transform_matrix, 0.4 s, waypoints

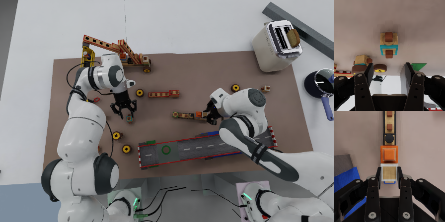R 488 -89 109, 4 26 -97, 99 -15 0, 31. L 504 348 68, -70 -8 -71, 10 -99 0, 57. Camera 324 140 934, 23 -2 -97, -5 -100 1
right matrix: 0.140 0.989 0.040 0.488 0.955 -0.145 0.259 -0.089 0.262 0.002 -0.965 0.109; gripper: 0.031
left matrix: 0.703 0.101 -0.703 0.504 0.068 -0.995 -0.075 0.348 -0.707 0.005 -0.707 0.068; gripper: 0.057

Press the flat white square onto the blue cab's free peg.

right matrix: 0.135 0.990 0.032 0.486 0.958 -0.139 0.252 -0.091 0.254 -0.003 -0.967 0.099; gripper: 0.000
left matrix: 0.703 0.101 -0.704 0.504 0.069 -0.995 -0.075 0.348 -0.708 0.004 -0.706 0.068
